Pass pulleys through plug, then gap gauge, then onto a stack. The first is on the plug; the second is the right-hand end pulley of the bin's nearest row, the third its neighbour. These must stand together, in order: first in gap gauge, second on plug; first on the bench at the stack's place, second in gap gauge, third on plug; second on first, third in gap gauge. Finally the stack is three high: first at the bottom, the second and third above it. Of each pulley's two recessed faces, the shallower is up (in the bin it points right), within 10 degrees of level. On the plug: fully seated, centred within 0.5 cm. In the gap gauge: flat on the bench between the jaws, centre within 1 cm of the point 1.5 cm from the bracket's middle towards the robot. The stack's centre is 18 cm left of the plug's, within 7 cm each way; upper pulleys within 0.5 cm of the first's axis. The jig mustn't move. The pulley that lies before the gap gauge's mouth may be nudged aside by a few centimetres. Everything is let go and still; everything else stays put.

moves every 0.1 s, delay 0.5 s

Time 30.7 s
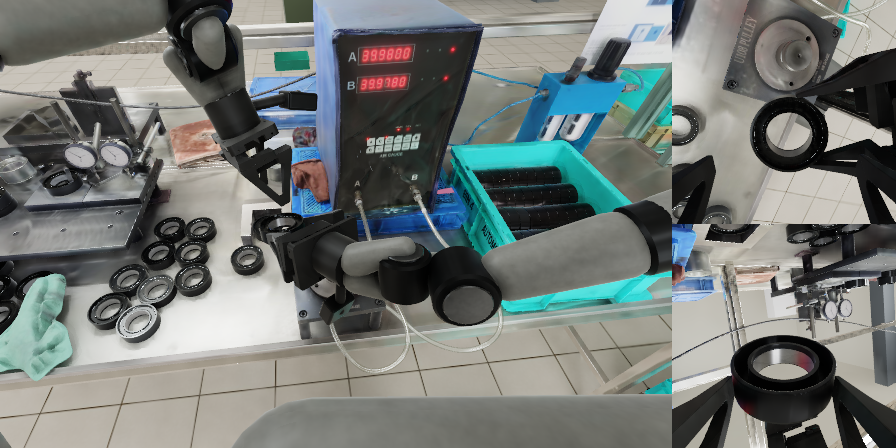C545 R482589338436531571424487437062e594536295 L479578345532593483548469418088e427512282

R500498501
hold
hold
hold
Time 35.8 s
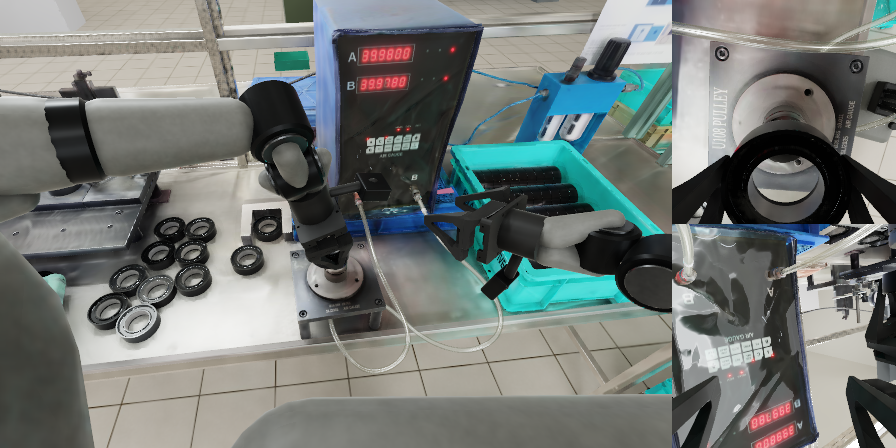C545 R541587345436530571424488436079e611515264 L500604339525597506526499404067e428527289

hold
L500500500
L501502500
L502505501
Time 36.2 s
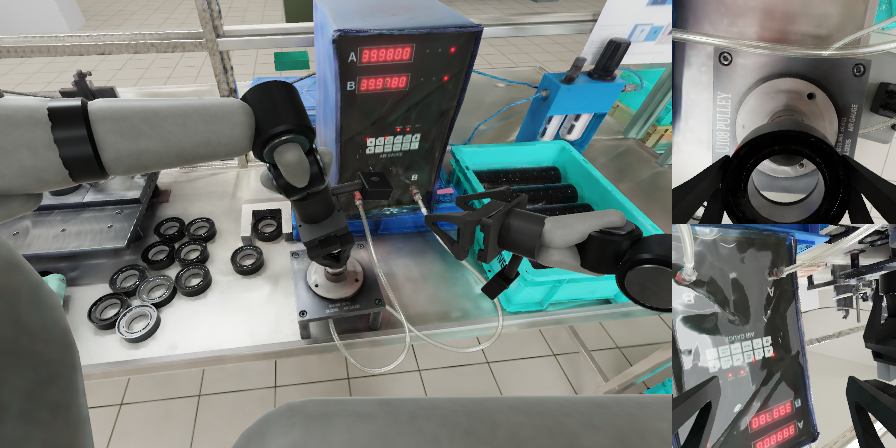C545 R541587345436530571424487436079e611515264 L500603340525597507526500403067e428527289

L503506500
L504505500
L504505500
L503506501
L503505500
L503505500
L503506500
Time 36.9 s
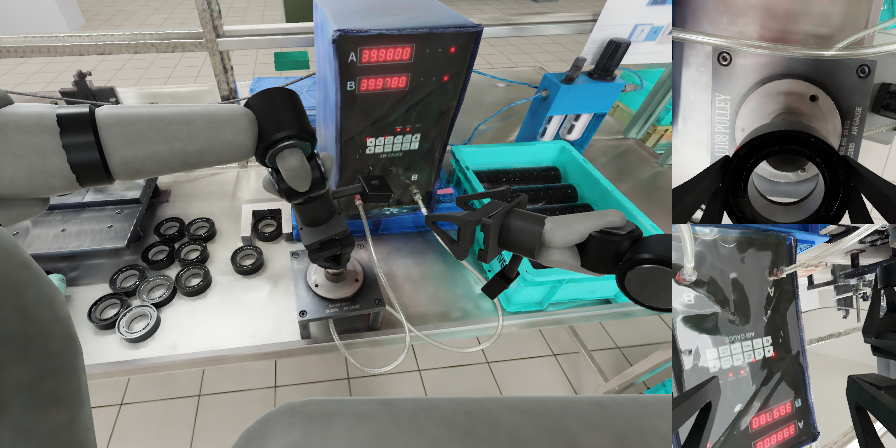C545 R541587345436530571424487436079e611515264 L501606340525597507526500403067e429529290

L502506500
L502506499
L501505500
L501505500
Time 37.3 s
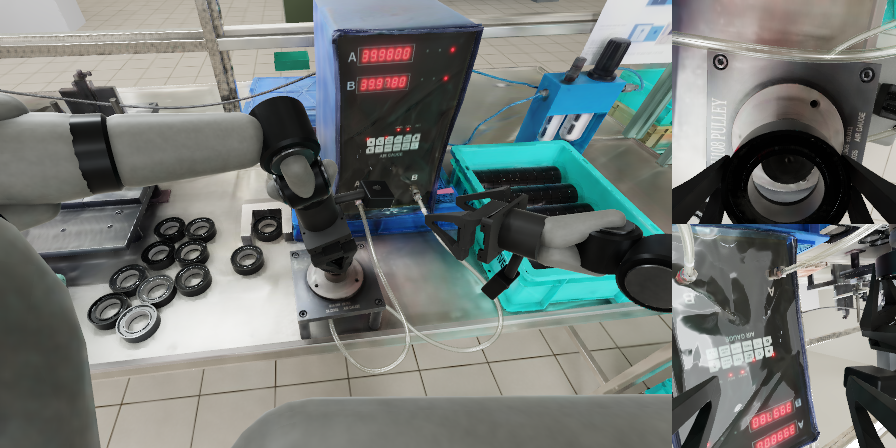C545 R541587345436530571424487436079e611515264 L501608340525597507526500403067e429530291

L501506500
L500506500
L500506500
L500506500
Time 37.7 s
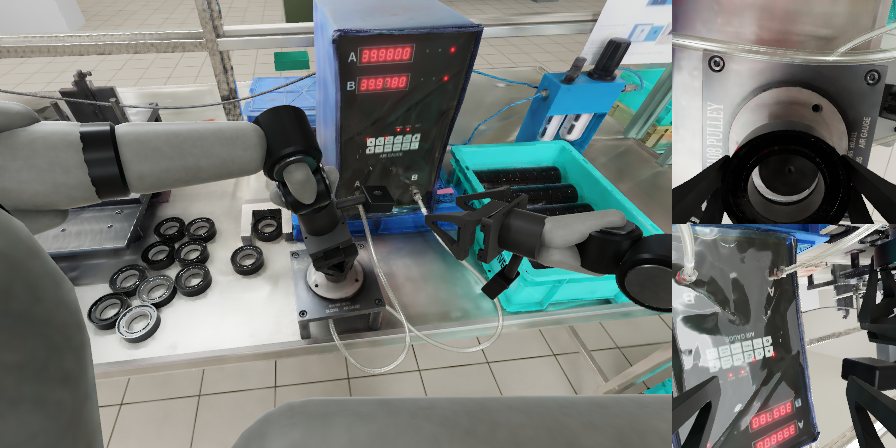C545 R541587345436530571424487436079e611515264 L502611340525597507526500403067e429532291

L500506500
L500506500
L500506500
L500506500
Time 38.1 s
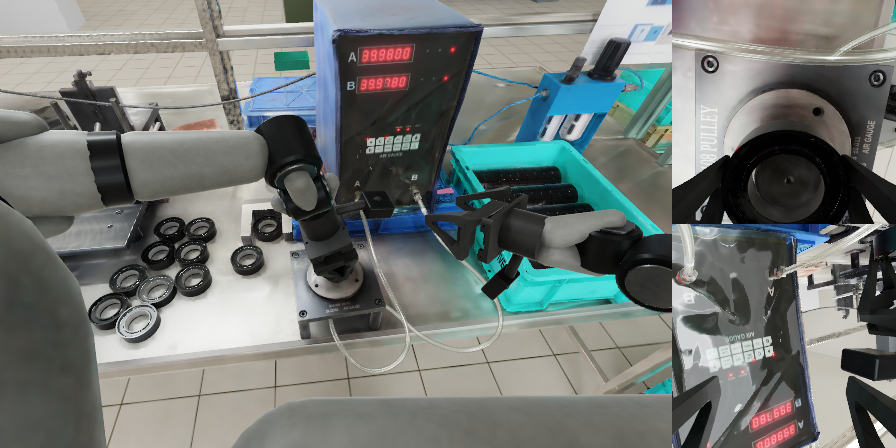C545 R541587345436530571424487436079e611515264 L502613340525597507526500403067e430533291

L500506500
L500506500
L500506500
L500505500
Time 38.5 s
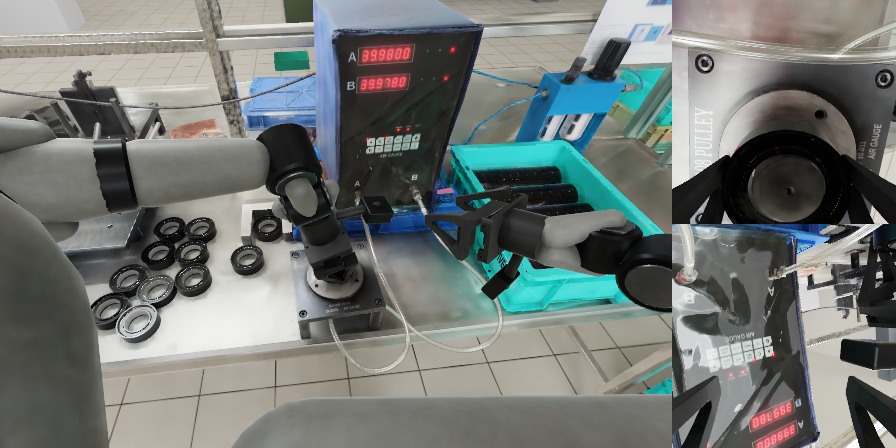C545 R541587345436530571424487436079e611515264 L502616340525597507526500403067e430535292

L500503500
hold
hold
hold
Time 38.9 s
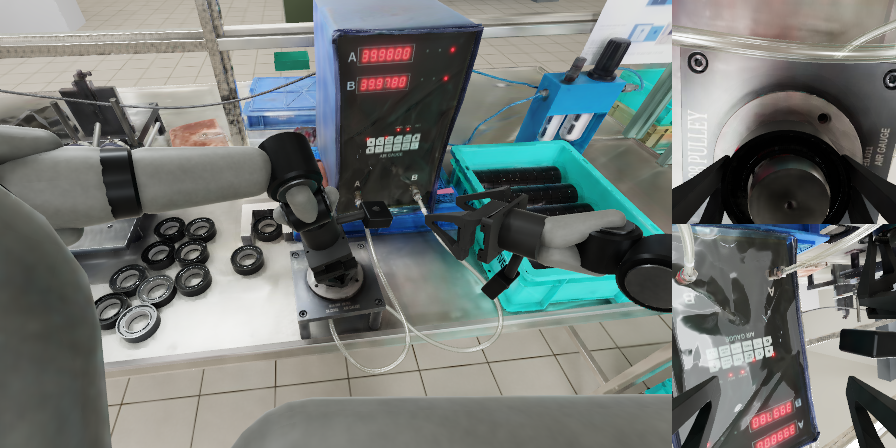C545 R541587345436530571424487436079e611515264 L502619340525597507526500403067e430536292

hold
L500499500500500500518
L500499500500500500518
L501499500500500500515
L501499498
L501492498
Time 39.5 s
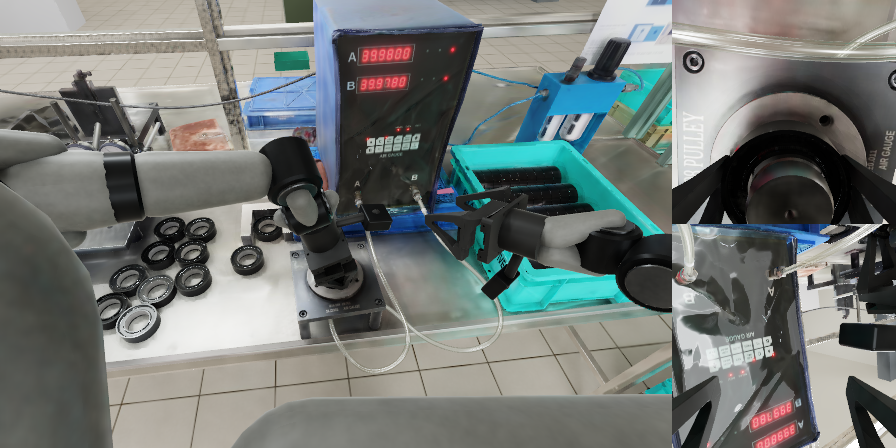C545 R541587345436530571424487436079e611515264 L502619340525597507526500403067e430537292

L501485498
L499471500
L498461500
L477466513501500500493
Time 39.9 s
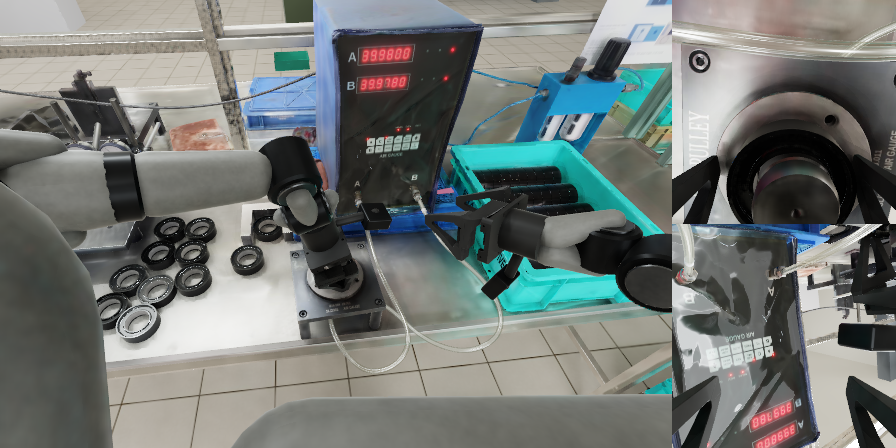C545 R541587345436530571424487436079e611515264 L502619341525597508526501403082e430536292

L456480521500500501493
L443489527500499501495
L439492529
L447496532501500501500
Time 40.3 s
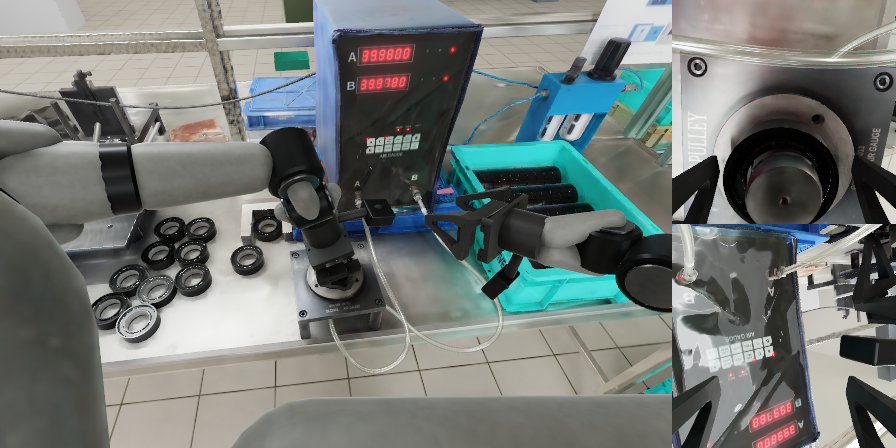C545 R541587345436530571424487436079e611515263 L503612340526596507525500403083e429533291

L454500536
L467508541500502501500
L476512546500504500500
L488519545499506499500
